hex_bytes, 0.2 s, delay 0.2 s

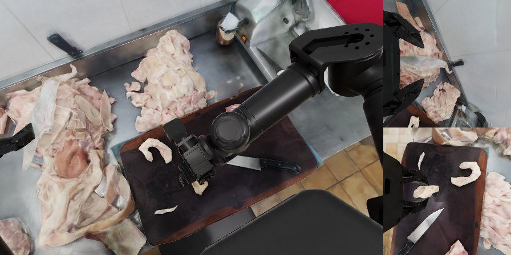R 10 734 111, -1 100 0, 85 1 53, 38. L -483 591 246, 9 60 80, 99 2 -13, 95. Camera 807, 0 94 35, 100 0 0

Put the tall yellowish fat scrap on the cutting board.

8008008008008008004DE800800800800800800001
